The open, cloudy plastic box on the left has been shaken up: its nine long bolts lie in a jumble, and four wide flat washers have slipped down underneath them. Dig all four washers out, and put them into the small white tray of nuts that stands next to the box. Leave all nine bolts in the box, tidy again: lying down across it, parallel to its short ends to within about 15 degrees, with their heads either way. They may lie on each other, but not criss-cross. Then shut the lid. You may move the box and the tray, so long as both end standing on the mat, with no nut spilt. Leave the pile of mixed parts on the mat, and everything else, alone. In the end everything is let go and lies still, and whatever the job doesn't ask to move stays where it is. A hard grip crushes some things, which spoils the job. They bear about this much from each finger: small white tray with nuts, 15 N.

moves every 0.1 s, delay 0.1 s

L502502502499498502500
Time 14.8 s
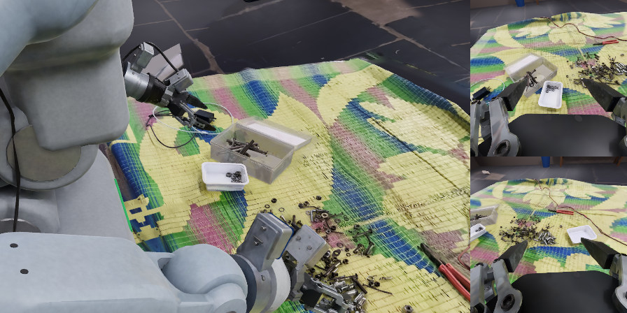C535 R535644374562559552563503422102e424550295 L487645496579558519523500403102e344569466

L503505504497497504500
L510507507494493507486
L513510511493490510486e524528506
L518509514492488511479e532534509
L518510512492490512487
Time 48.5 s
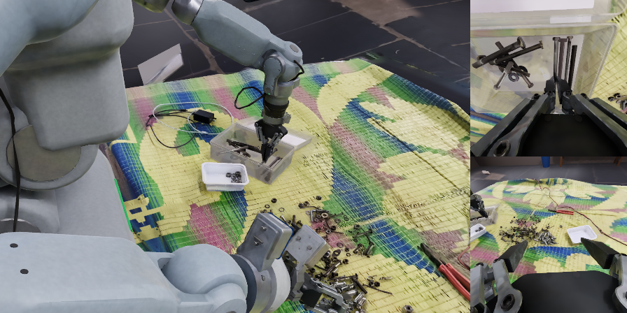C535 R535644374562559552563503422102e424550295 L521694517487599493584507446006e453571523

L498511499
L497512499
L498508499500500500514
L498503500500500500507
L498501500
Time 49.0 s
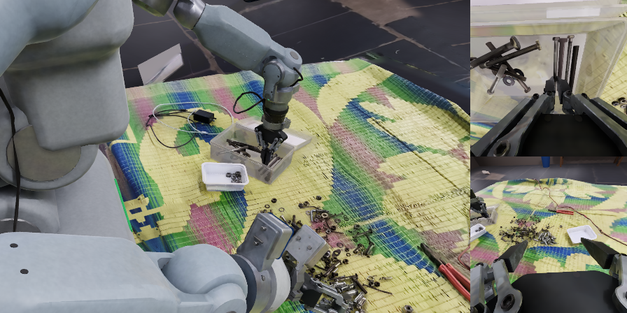C535 R535644374562559552563503422102e424550295 L521698517488599493584506446010e455573521

hold
hold
hold
L499494501500502500500
L500487501500503499500
L498481504501508497500
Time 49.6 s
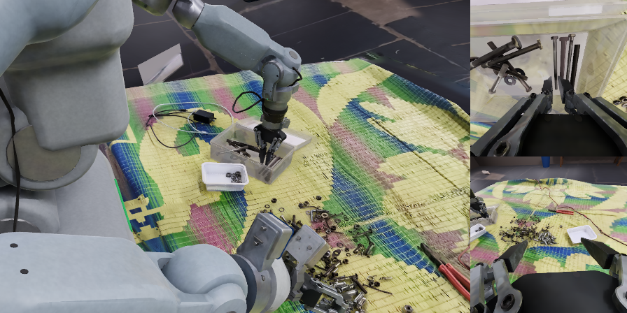C535 R535644374562559552563503422102e424550295 L520696517488599493583506445012e453572523

L497477505501512496500e486481525
L489483506501516495500e482479526
L484490508502519495500
L478497509502519495505
L478498507502519495505
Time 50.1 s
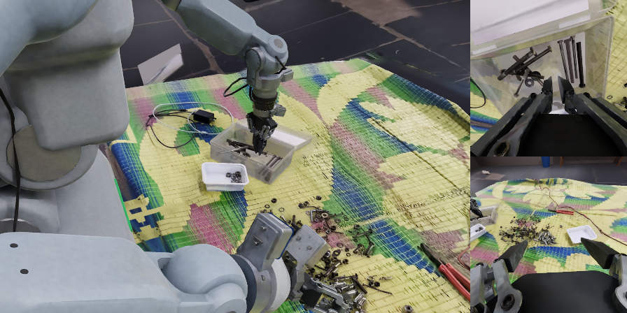C535 R535644374562559552563503422102e424550295 L515689522495600499568503426013e444564534

L476498508502519495506
L477498507501519495500e482478519
L478498507501517496500e486476517
L481498509502515497500
L486498506501511497500
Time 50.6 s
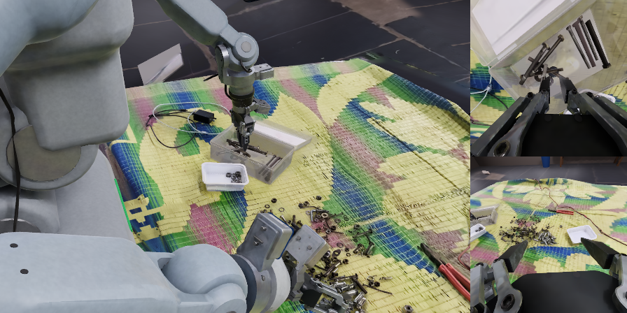C535 R535644374562559552563503422102e424550295 L505689528504600502541500409019e434556543

L489499504501509497500
L492500504501508498500e499486506
L493500502500507498500e503485506
L494499505501506498500
L493500505501505499500
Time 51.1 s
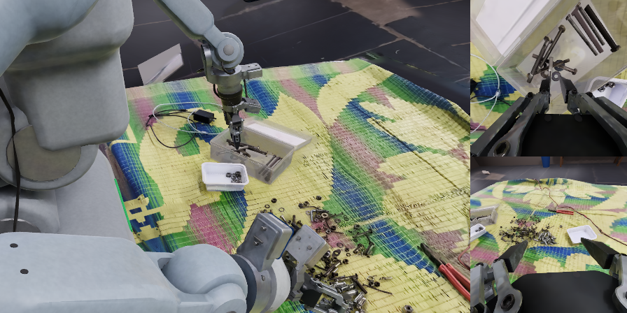C535 R535644374562559552563503422102e424550295 L501689530509600502528500404019e431550546

L495502502501505499505
L496503502501505498505
L497502501500503499500e505493502
L497501501e506493501
L502499501
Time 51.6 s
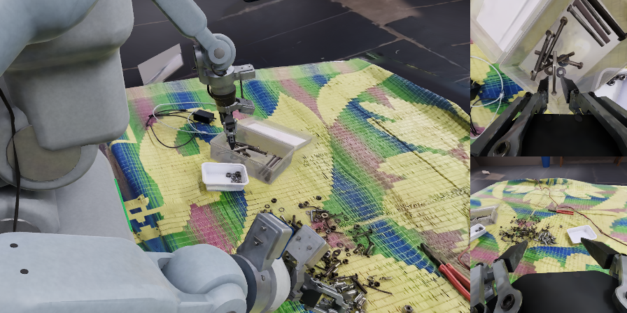C535 R535644374562559552563503422102e424550295 L497690532511599503520501402023e430548547

L503499500
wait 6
L501505500
L503509500
L501512500
L499512501
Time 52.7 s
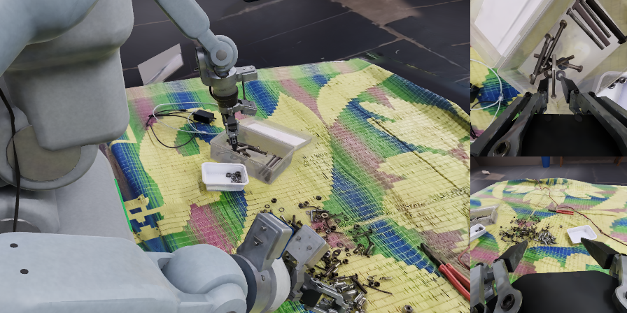C535 R535644374562559552563503422102e424550295 L499691532512599503520500402023e433548547

L498509502e510499498
L498506501e510497499
L499502502501501500476
L500501501500501500476
L500500500500500500485
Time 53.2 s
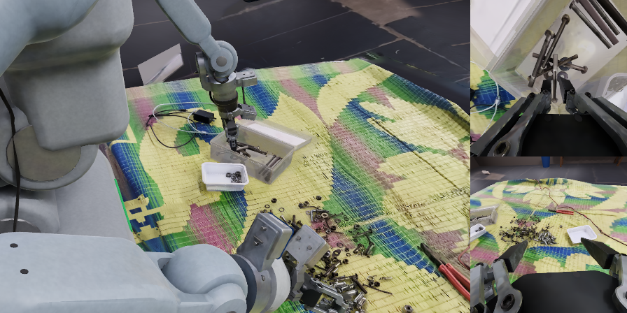C535 R535644374562559552563503422102e424550295 L499695532512599503520501402015e436548546

L500500501500500500493
L500500500500500500493
L500500500500500500493
L500493500
L500486499
L505480496499495501493
L510478493499491502493
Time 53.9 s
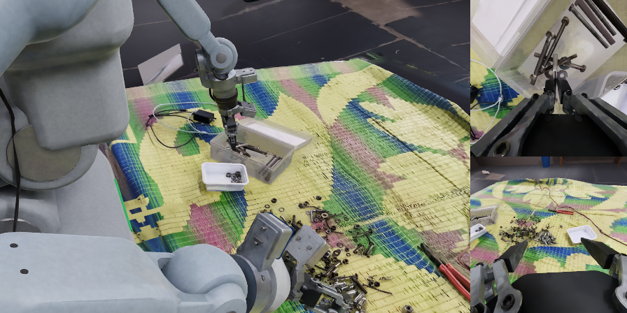C535 R535644374562559552563503422102e424550295 L498692532511599503520501402007e435547546

L518486490499486503493
L521495488498483503493e522503493
L523500488498482504493e527507489
L521500494500481504493
L523501493500480504493
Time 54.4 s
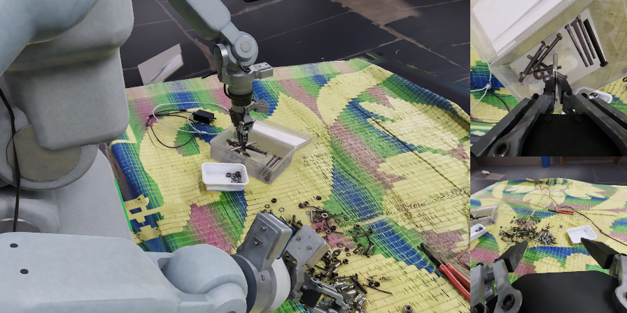C535 R535644374562559552563503422102e424550295 L505687526504600502544500410007e442547544

L522502490499481504493
L522502491499481504493
L520501494499482504493
L514501497499488502493
L510504499500490501493
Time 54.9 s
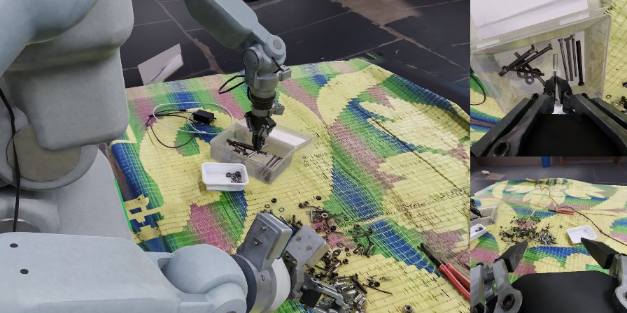C535 R535644374562559552563503422102e424550295 L516688521495600500572504431007e452554536

L506507498500490502493
L507507495499492502493e503517488
L506506498499493502493e500518489
L502504499499495501493
L501505498500497500493
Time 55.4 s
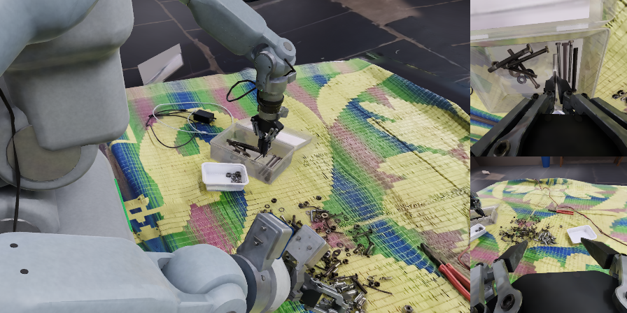C535 R535644374562559552563503422102e424550295 L519690520492600499581506442007e455560532

L501506499500497501493
L500508498499497501493
L501506500500497501493e496513493
L499504501e494511495
L500502496
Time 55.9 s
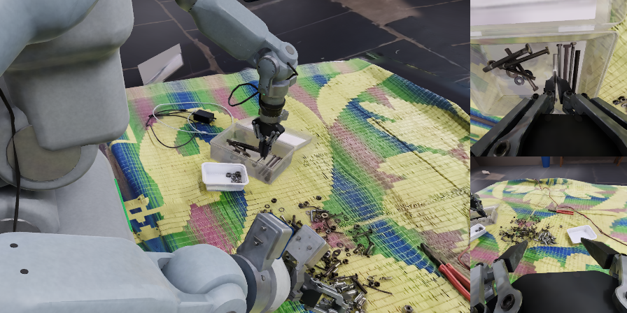C535 R535644374562559552563503422102e424550295 L520693520491600499583507445007e455563529

hold
hold
hold
L500504500
L500507500
L499510500
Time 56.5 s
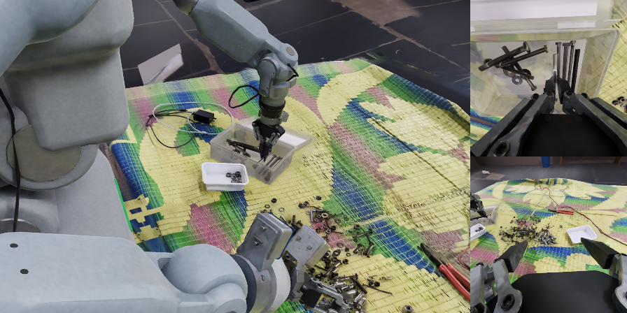C535 R535644374562559552563503422102e424550295 L520694519491600498584507446007e455565528

L498510501
L498507501500500500514
L498503501500500500507e496505498
L499501500500500500505e496504499
hold
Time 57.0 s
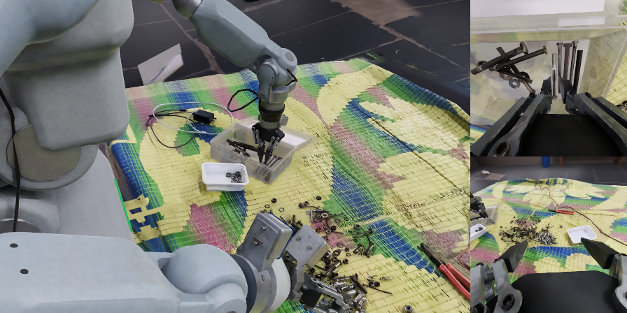C535 R535644374562559552563503422102e424550295 L520697519491600499584507446014e455567527

hold
hold
L500493501499502500500
L500486501499504500500
L499480505499510500500
L497479506498515501500
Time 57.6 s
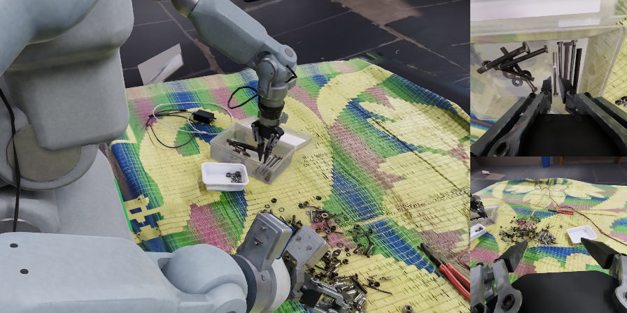C535 R535644374562559552563503422102e424550295 L519695519491600498583506444014e454566528

L492486511498518501500
L490494514498519501500
L485498515498519502500
L486498515499519502500
L486498518499520501504
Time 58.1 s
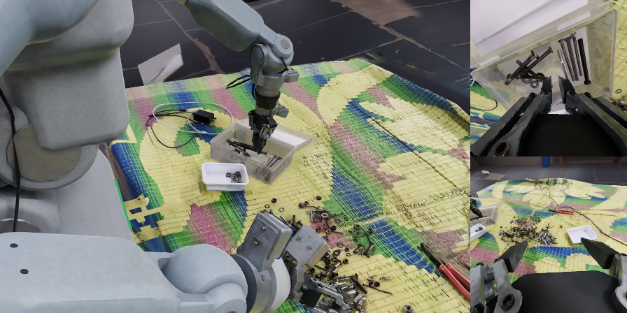C535 R535644374562559552563503422102e424550295 L515689523488599496561505421014e452560533

L484497522500522502500
L482497523501522503505e538458491
L482497524501521503500
L483498522500521503500
L483499518498520502500e511487495
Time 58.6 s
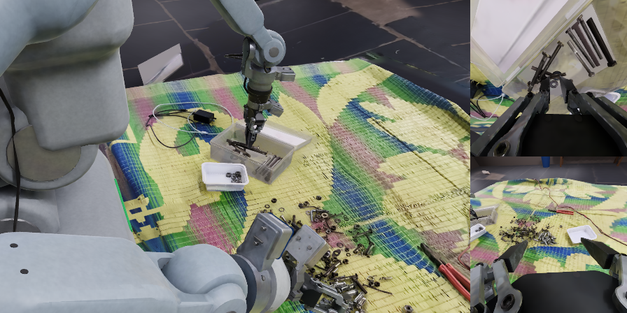C535 R535644374562559552563503422102e424550295 L509689531485599498529502404019e468540532

L486498516499519502500
L487498515499516502500
L491499507499513501500
L493500507499510500500e512492491
L494500505499509501500e515492489
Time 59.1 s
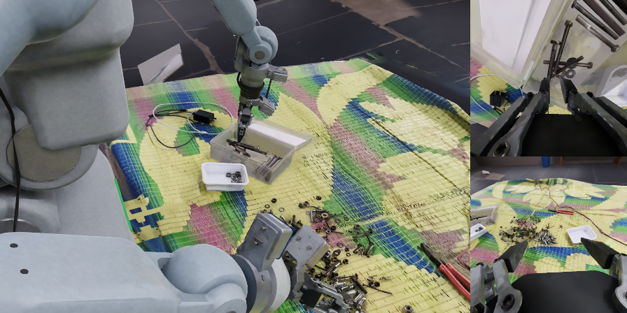C535 R535644374562559552563503422102e424550295 L502688538482598500497500400019e472535531

L493499509500509502500
L495499508500508501500
L497499506500506500500
L498500504499506500500e511496490
L496501503499506500500e513497488
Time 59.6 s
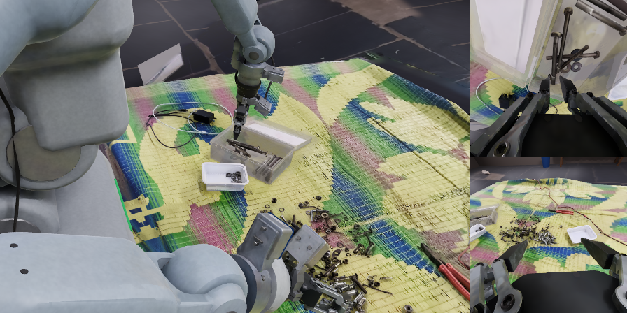C535 R535644374562559552563503422102e424550295 L500688541481598501484498401019e475533528

L497500506501504501500
L498500503
hold
hold
hold
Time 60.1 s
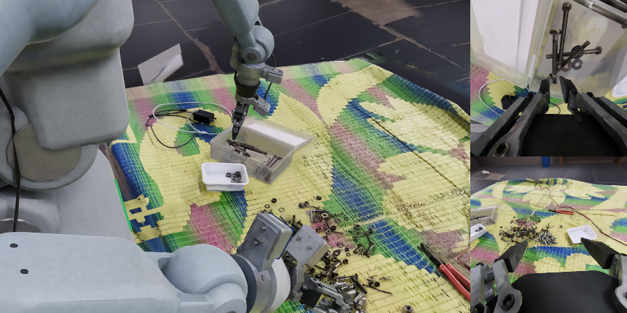C535 R535644374562559552563503422102e424550295 L499688542480598502480498402019e478532525

L498505500500500500505
L497509500500500500505
L497511499
L499511499
L501508499e505507492
L501506499e506505492
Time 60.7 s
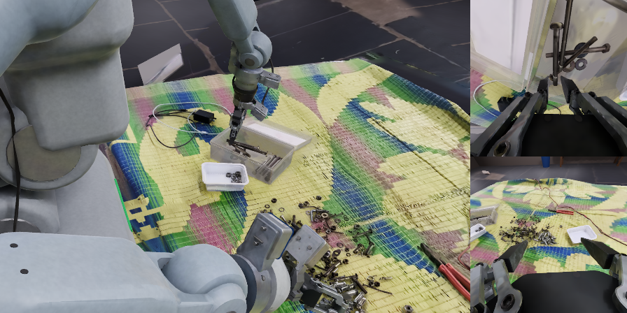C535 R535644374562559552563503422102e424550295 L497692542480598502480498402024e478536524

L500502502500501500476
L499501502500501500476
L500500501500501500485
L500500501500500500491
L501500501500500500491
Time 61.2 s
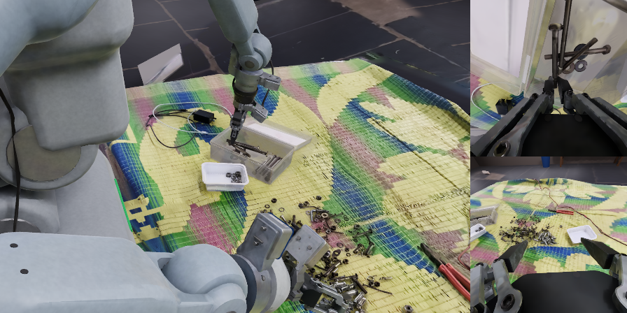C535 R535644374562559552563503422102e424550295 L497693542480598501480497402009e479537522

L501500501500500500491
L502493500
L503485500
L506471498
L507461498500498500491
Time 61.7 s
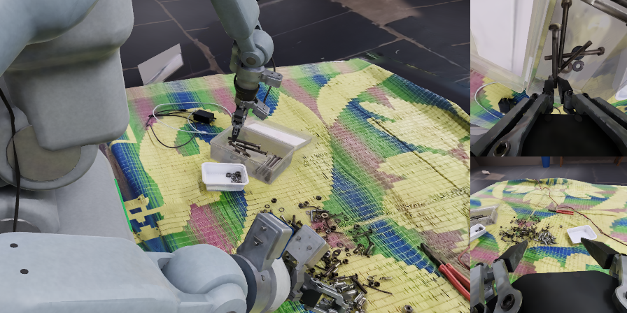C535 R535644374562559552563503422102e424550295 L499689541480598501480497402009e480533523

L511466493500493498491
L512476488500488498491
L512489482499484497491
L515497478499482496491e503495497
L513501478499481497491e504498495
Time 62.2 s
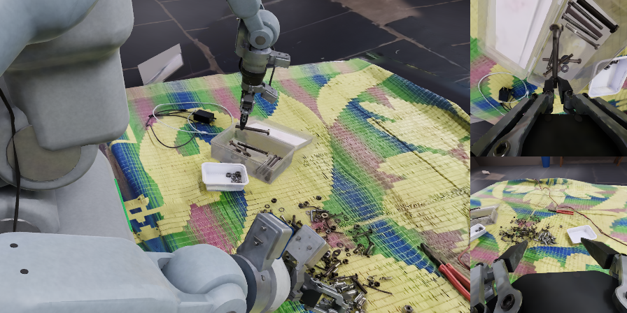C535 R535644374562559552563503422102e424550295 L505678536484599498499498400009e479522525

L514501480500482497491
L515501480500482497491
L515501477499482497491
L515501478499481496491
L514501478499481496491
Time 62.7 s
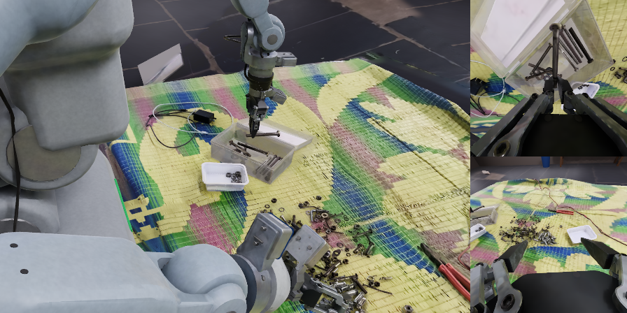C535 R535644374562559552563503422102e424550295 L513678527491599494533497406009e480522525

L513502478499481497491e482510517
L514502477499481497491e478514521
L516501474498480495491
L517500473498481495491
L515504475498481496491e467534519
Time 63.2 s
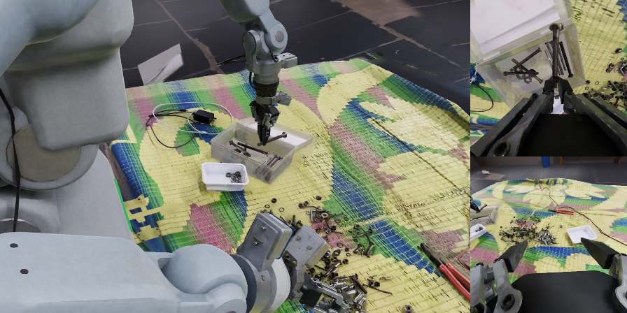C535 R535644374562559552563503422102e424550295 L520679518500600494562495422009e472528532

L515508475497481496491
L511514480497486497491
L505516489498491498491
L502516497500493499491e486527500
L503513497500494499491e485526500
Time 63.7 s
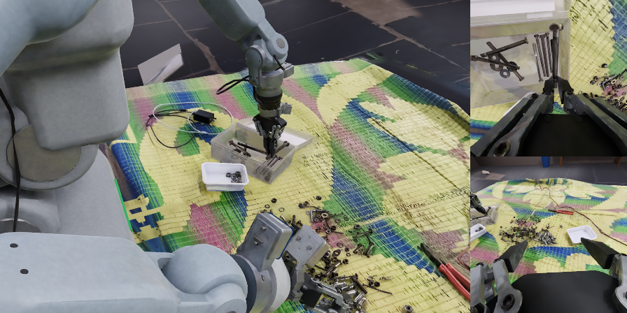C535 R535644374562559552563503422102e424550295 L524685510506600493579491439009e463541536

L503510496499494498491
L502508500500496499491
L501507501
L502507500500498499491e486519499
L502507499e482523499
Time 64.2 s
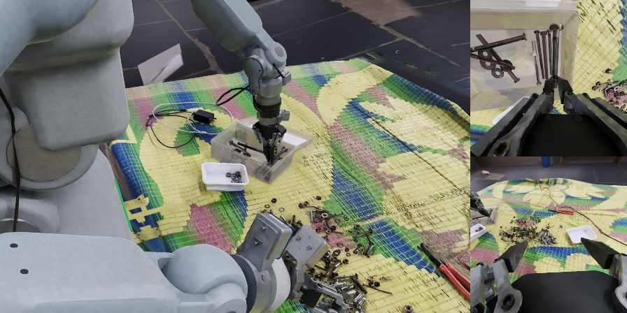C535 R535644374562559552563503422102e424550295 L525690510508600494582490444009e459549535

L500507498498497500491
L501504500
Le493508500
Le493507500
hold
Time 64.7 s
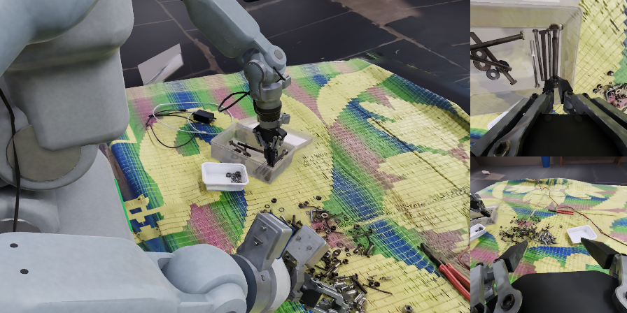C535 R535644374562559552563503422102e424550295 L525692509508599494583490445009e455556534

hold
hold
hold
hold
hold
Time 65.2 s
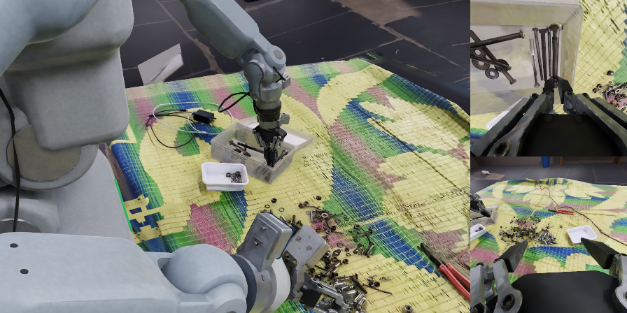C535 R535644374562559552563503422102e424550295 L525692509508599493583489446009e454556534

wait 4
L498501499502500503491
L496502499504500506491
L497506495505500508491e509516484
L496510496507500510491e511523478
L496511494504499507491
L500509495501500503491
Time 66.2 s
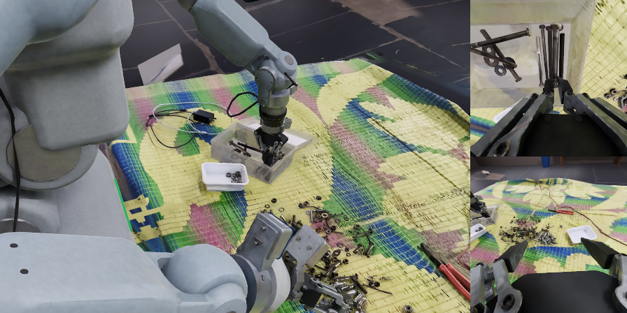C535 R535644374562559552563503422102e424550295 L523695509496600502584505445009e458562528

L499505501501500501514
L500502500501500500507e497507497
L500501498500500500505e496506498
L500501495
L500500498
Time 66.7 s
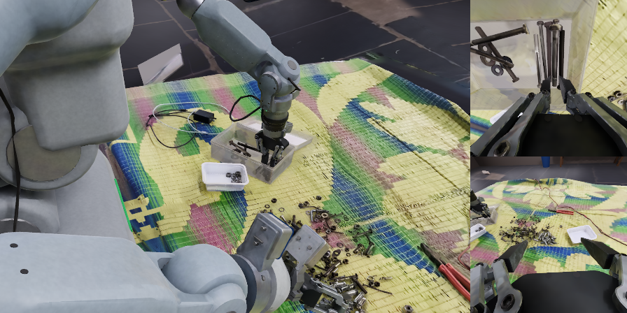C535 R535644374562559552563503422102e424550295 L522696509494600503584507445016e458565526

hold
L500495500500502500500
L500491500500504500500
L500487504500510500500
L499487507500515501500e493496508
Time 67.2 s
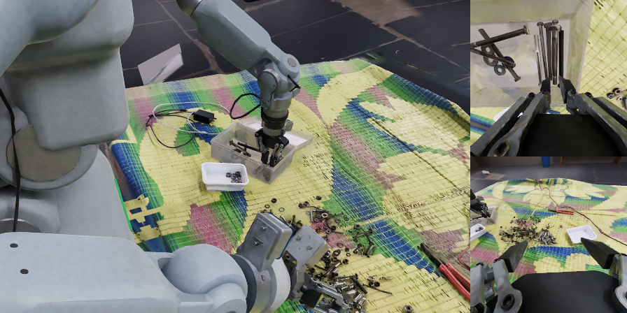C535 R535644374562559552563503422102e424550295 L522694509494600503581507442016e458563527

L497492512500517501500e494496507
L496497511499518501500
L494499514500519501500
L495499515500519501500
L494499514500519501500
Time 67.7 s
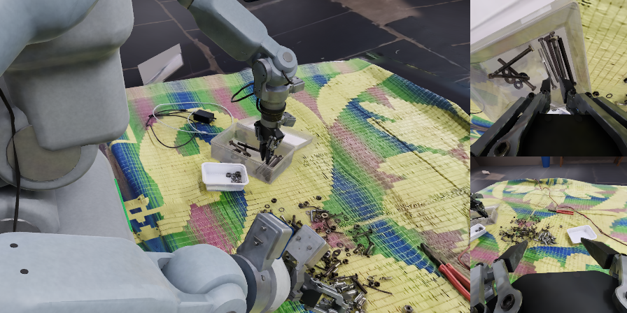C535 R535644374562559552563503422102e424550295 L520692515494600505558508419016e457560530

L494499515500519501500
L494499515500519502500e508484505
L494499514500519502500e511481504
L495498518502520501505
L494499517501520501505
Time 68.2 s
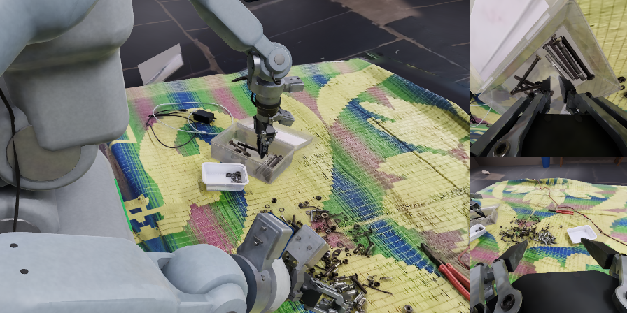C535 R535644374562559552563503422102e424550295 L518691523494600507527508404016e459553533

L493499514500519502500e517476500
L494499517501520502500e516479498
L496499516501519501500
L495499515501516501500
L497499510501511501500
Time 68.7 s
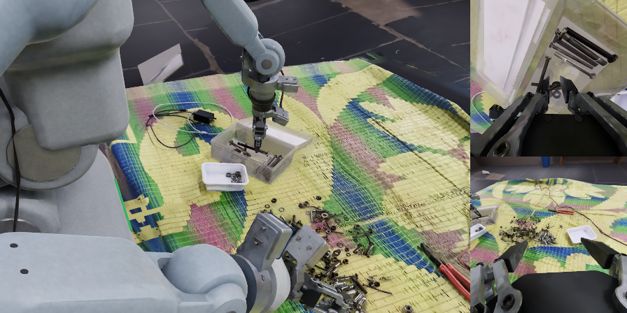C535 R535644374562559552563503422102e424550295 L515691529495599509496509400020e464545533

L498500507500509501500e515486494
L498501505500510500500e518485492
L498499510501511501500
L496500509501508501500
L500501505500506500500
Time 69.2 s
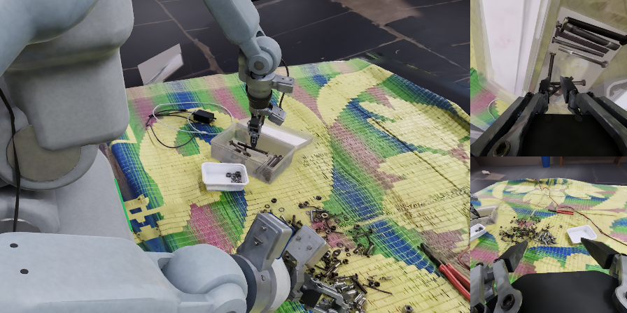C535 R535644374562559552563503422102e424550295 L513691534495599510476509403020e469539531

L500501503500506500500e513493491
L501501502501504500500e512493492
L501500503
hold
hold
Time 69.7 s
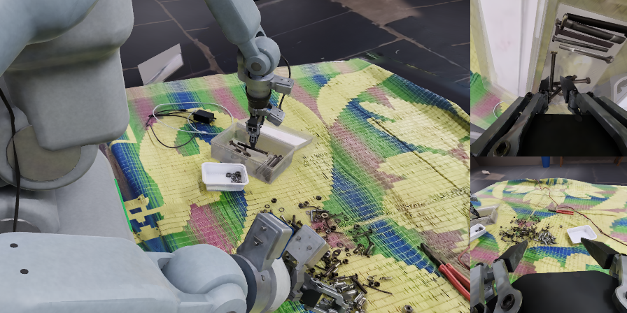C535 R535644374562559552563503422102e424550295 L513692535496599511470509405020e472538529

hold
L500505503499506500500
L499509507499511500500
L498512507500507500500
L498512503
L500509500e508506490
